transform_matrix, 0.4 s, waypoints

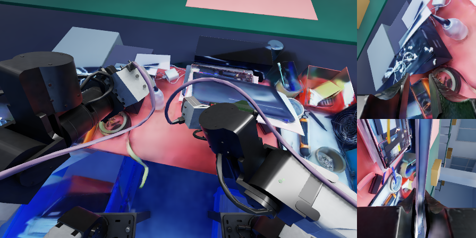R 282 -158 220, 92 -17 -35, 33 -15 93, 8. L 313 156 242, 85 -25 -46, -52 -53 -68, 30. Camera 61 -2 558, 47 0 -88, 0 -100 0
right matrix: 0.208 0.331 0.920 0.282 0.975 -0.149 -0.167 -0.158 0.082 0.932 -0.354 0.220; gripper: 0.008
left matrix: 0.073 -0.516 0.853 0.313 -0.813 -0.527 -0.249 0.156 0.578 -0.676 -0.458 0.242; gripper: 0.030

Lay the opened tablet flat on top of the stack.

right matrix: 0.247 0.465 0.850 0.232 0.969 -0.108 -0.223 -0.078 -0.012 0.879 -0.478 0.150; gripper: 0.000
left matrix: 0.377 -0.527 0.761 0.277 -0.678 -0.717 -0.161 0.242 0.631 -0.455 -0.628 0.252; gripper: 0.029
